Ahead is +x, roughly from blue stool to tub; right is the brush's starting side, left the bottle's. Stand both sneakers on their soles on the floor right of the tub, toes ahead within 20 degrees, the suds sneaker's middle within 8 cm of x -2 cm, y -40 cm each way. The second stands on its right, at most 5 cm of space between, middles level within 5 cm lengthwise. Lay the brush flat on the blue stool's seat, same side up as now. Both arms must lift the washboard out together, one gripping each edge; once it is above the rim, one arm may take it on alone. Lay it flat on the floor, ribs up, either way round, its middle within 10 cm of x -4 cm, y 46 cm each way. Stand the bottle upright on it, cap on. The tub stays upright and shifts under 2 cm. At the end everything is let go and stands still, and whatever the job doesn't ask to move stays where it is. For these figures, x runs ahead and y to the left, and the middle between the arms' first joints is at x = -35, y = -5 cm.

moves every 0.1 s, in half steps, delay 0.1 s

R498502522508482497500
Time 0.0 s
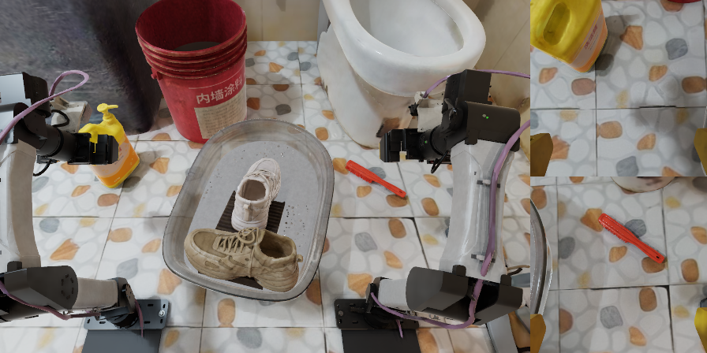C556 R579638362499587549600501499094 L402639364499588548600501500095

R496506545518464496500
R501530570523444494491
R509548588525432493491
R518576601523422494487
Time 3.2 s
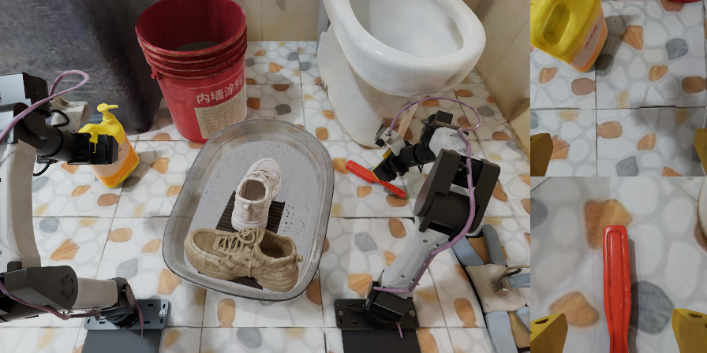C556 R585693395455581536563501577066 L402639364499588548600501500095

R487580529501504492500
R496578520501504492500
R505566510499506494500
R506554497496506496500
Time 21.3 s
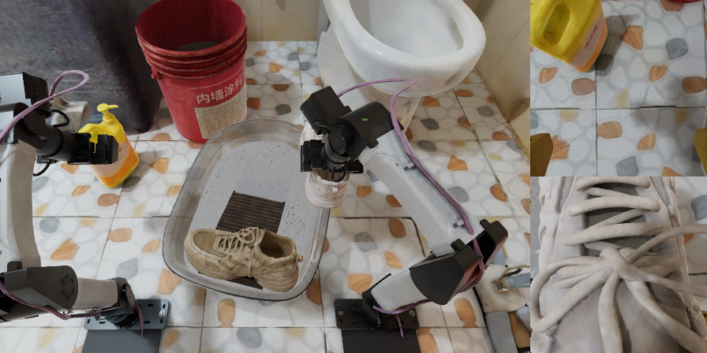C556 R540649363502591541600499497076 L402639364499588548600501500095

R625456544538464502490
R626468556544470500490
R609504570544482498490
R595532583546490495490
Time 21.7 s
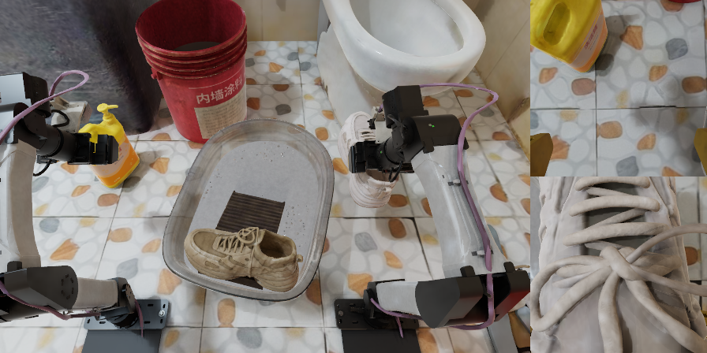C556 R567651364500590543600500501076 L402639364499588548600501500095

R553564587542494496490
R523576590542496498490
R500576584538496500490
R496574583536496500490
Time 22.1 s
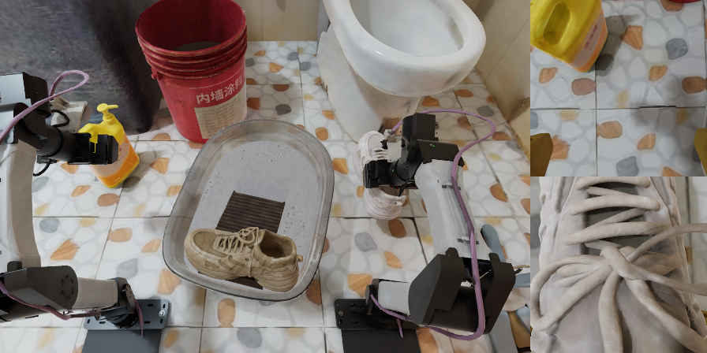C556 R577670366502592540600498499076 L402639364499588548600501500095

R495556573532496501490
R494544561528496501490
R492528543520496502490
R491522531514496503490
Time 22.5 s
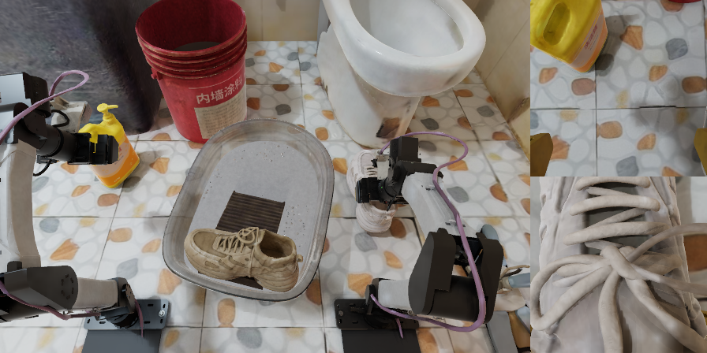C556 R577691366502593536600499499076 L402639364499588548600501500095

R490516521508498503490
R489514509504498504490
R489504515508498503490
R489502515508498503490
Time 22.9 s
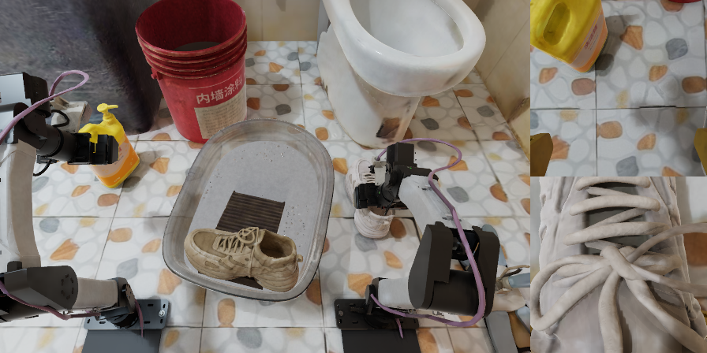C556 R577696364501594533600499499076 L402639364499588548600501500095

R489502515508498503519
R489502515508498503519
R489502515508498503517
R489502511506498503500
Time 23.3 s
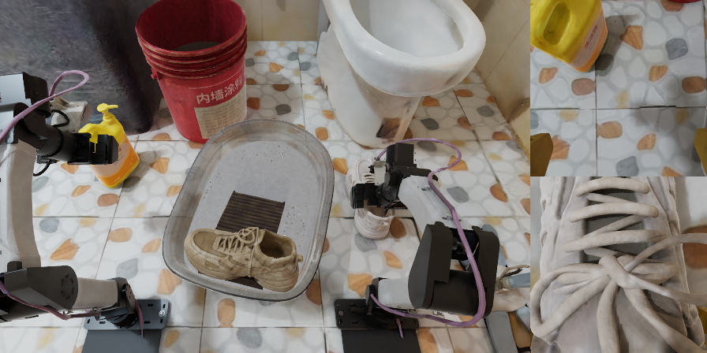C556 R577696365501594534600499499094 L402639364499588548600501500095

R491502507
R492502503
R496502500
R498502498
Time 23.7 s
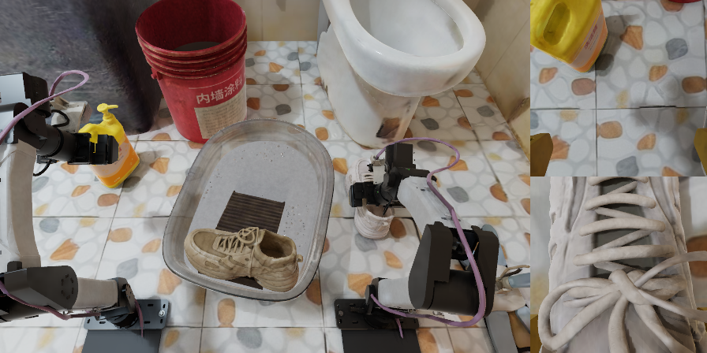C556 R576696367500593537600500500094 L402639364499588548600501500095

R498502496
hold
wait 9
R499490486492500501500
R497480472486500501500
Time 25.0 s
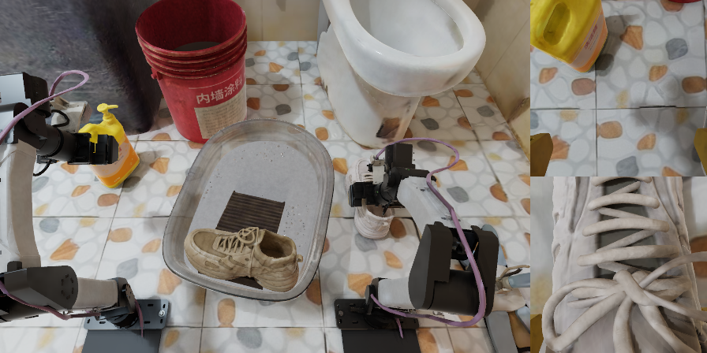C556 R576697366500593537600500500094 L402639364499588548600501500095

R497458470486500501500
R496436478490500501500
R496410478494498501500
R497394470494498501500
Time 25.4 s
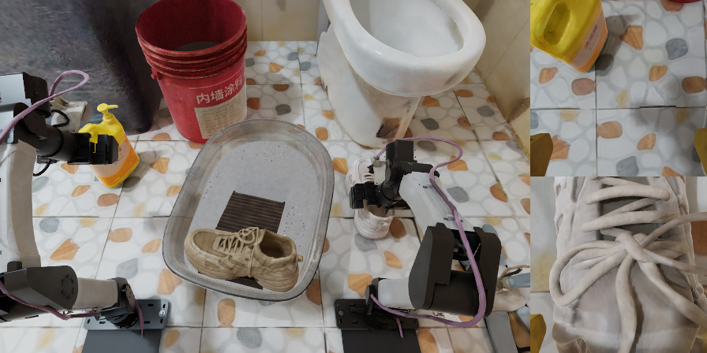C556 R575693362499596528600501500094 L402639364499588548600501500095

R489368467498496502500
R480350464500494502500
R447352469508480503500
R417362474514470503500
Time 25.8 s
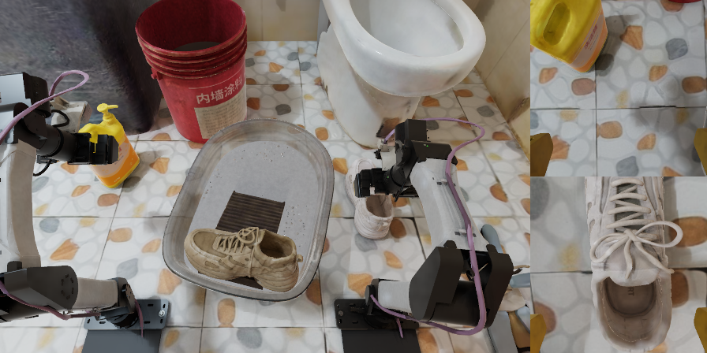C556 R573673360498596529600501502094 L402639364499588548600501500095

R388388469515458505500
R376402468515452507500
R369416457511446509500
R366420449509442511500
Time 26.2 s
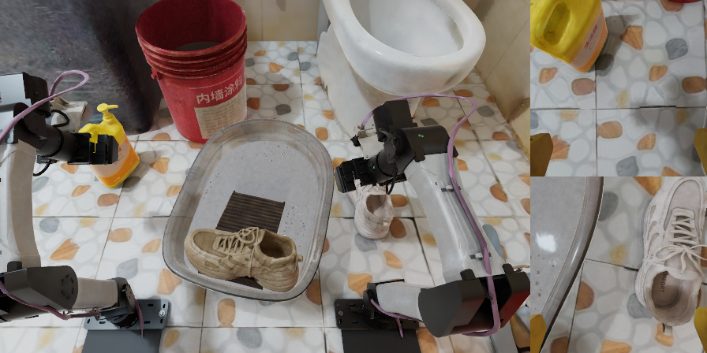C556 R554656357488593534596502528094 L402639364499588548600501500095

R365430435504436516500
R366438427500432518500
R369454419492428519500
R371462414488424519500
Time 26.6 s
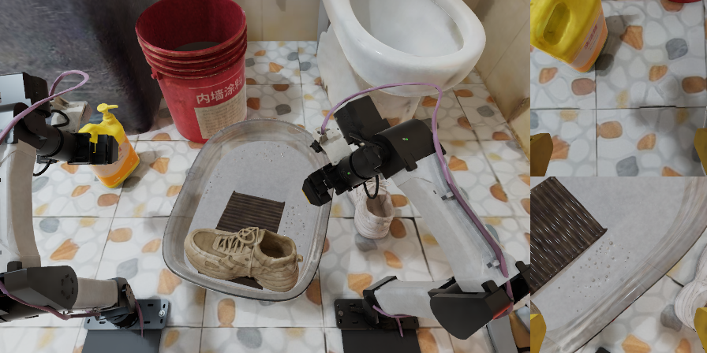C556 R531646347470591527579508561094 L402639364499588548600501500095

R380470409486424519500
R386476405484424522500
R398482408484428520500
R407484413484434518500
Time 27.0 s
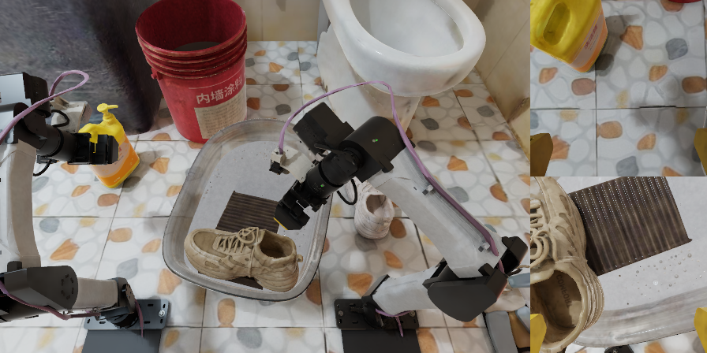C556 R512644332457590503549520585094 L402639364499588548600501500095

R430486439489452515500
R448488461495466511500
R472484483499482510500
R483480494503490510500
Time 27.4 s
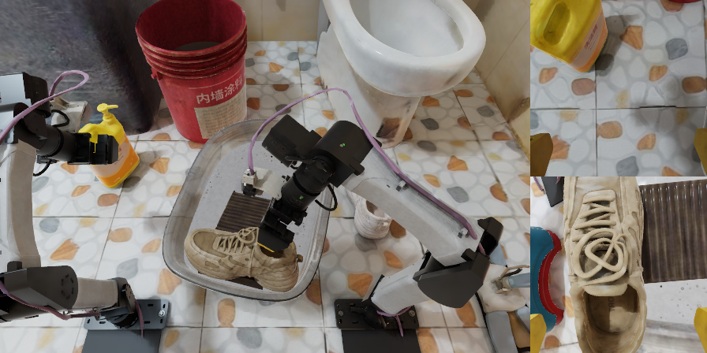C556 R502646323456589486527528592094 L402639364499588548600501500095

R490480497503494510500
R492480499503494508500
R492480499503494508500
R492482501503494508500
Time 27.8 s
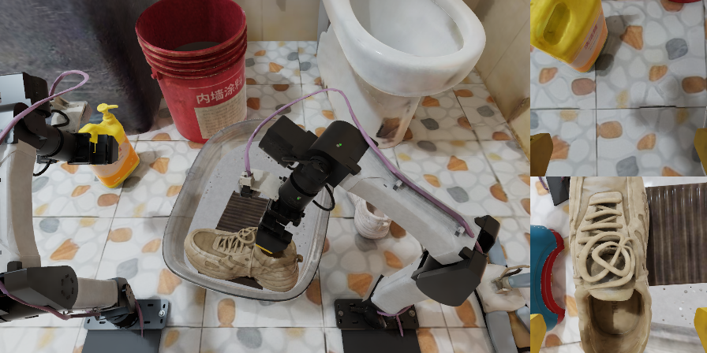C556 R501645322455588485525529592094 L402639364499588548600501500095

R494488499503496506500
R496494500
R498496500
R498496500
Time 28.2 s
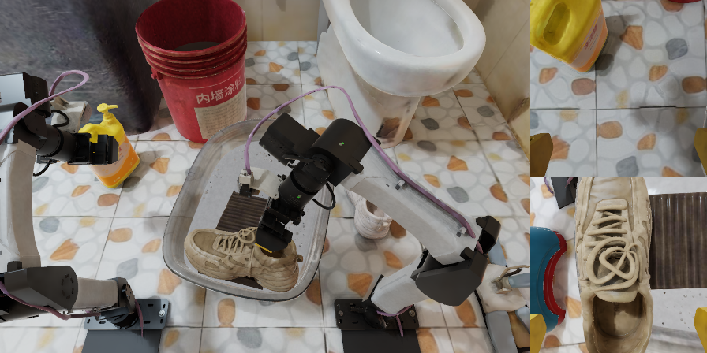C556 R500643322454587485523528593094 L402639364499588548600501500095

hold
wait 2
R488514505502502502500
R477528508506504503500
R470552501504504502500
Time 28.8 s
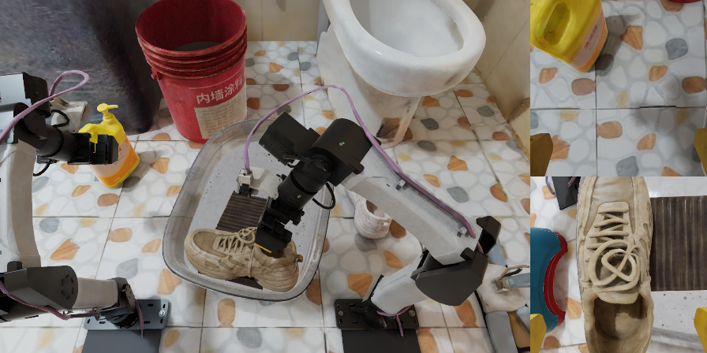C556 R500643322453587485522528593094 L402639364499588548600501500095

R471568495504504498500
R477570492504504498500
R481568492506504497500
R493560487504504496500
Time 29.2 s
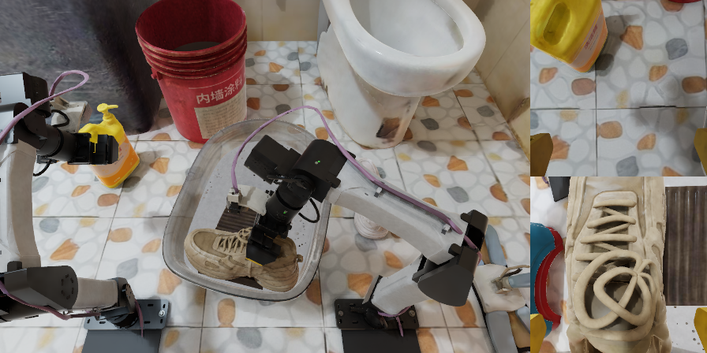C556 R496654319456588482520529593094 L402639364499588548600501500095

R500556482501502492500
R503534492503504494500
R506516501504504498500
R505504508506506499500
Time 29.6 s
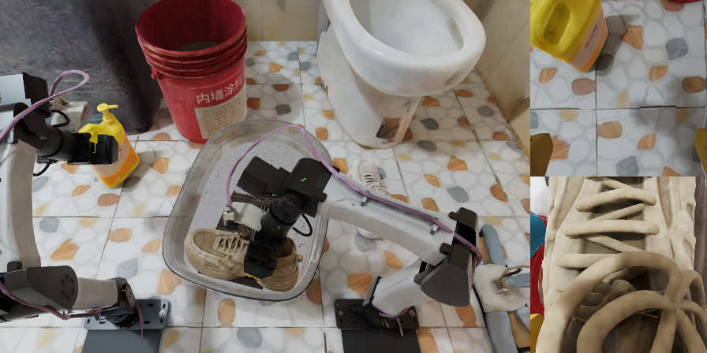C556 R495664315461590479519530593094 L402639364499588548600501500095

R507504507504506500500
R509504507504506500500
R509504507504506500500
R509502505504506500500
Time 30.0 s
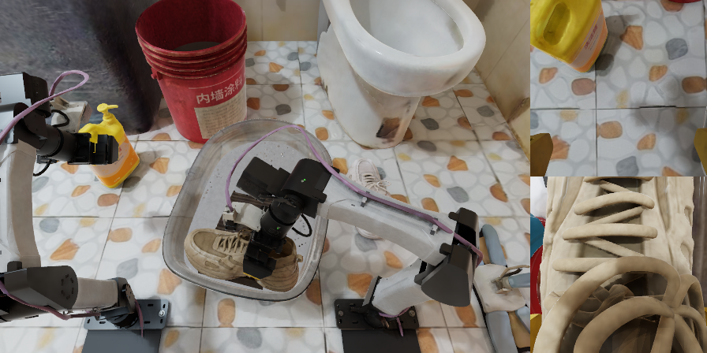C556 R494664315461590480520530594094 L402639364499588548600501500095

R505500506
R502498504
hold
hold
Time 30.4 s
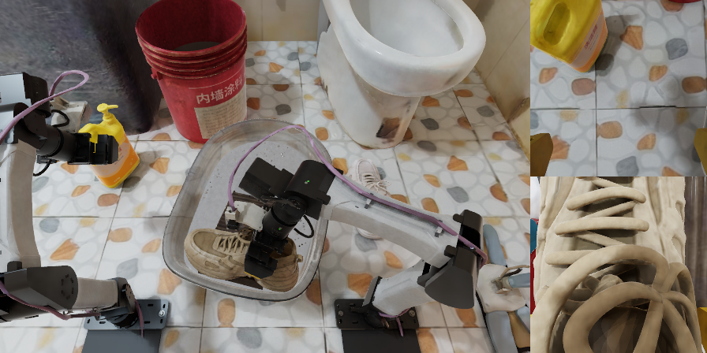C556 R495664316461590482522528594094 L402639364499588548600501500095

hold
hold
R500500498500498500460
R500500498500498500460
R500500500500500500460
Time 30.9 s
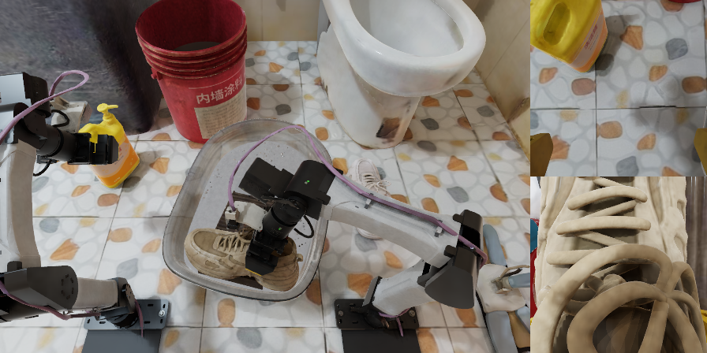C556 R495664316461590483522528594077 L402639364499588548600501500095

R500500500498500500460
R500500500498500500460
R500500498500498500460
R494466517515506511490
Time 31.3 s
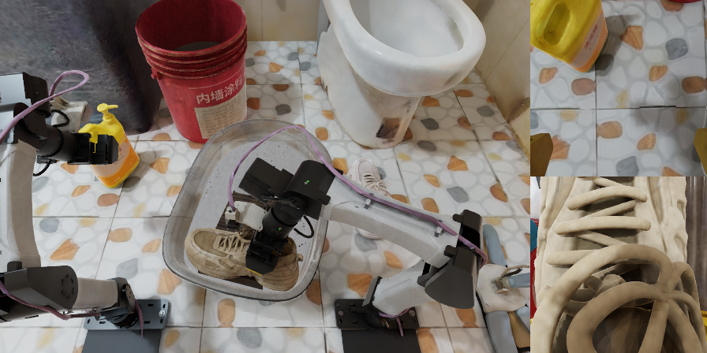C556 R495664316461590483522528594076 L402639364499588548600501500095

R485430534532516521490
R507390550555526525490
R524350556569534529490
R549348571561540532490
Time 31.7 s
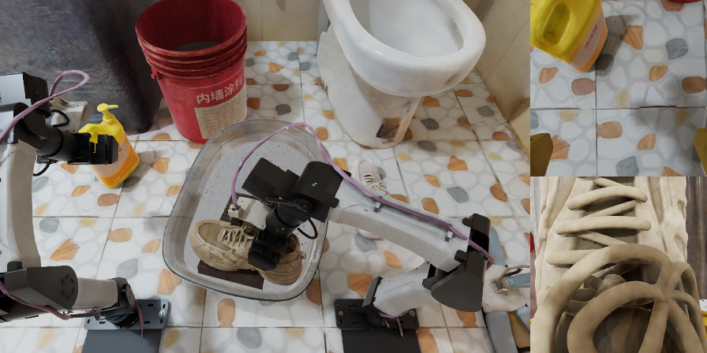C556 R498661319461592497528515595075 L402639364499588548600501500095

R573368589545548532490
R593414611529554525490
R601446627518558516490
R603460628518556514490
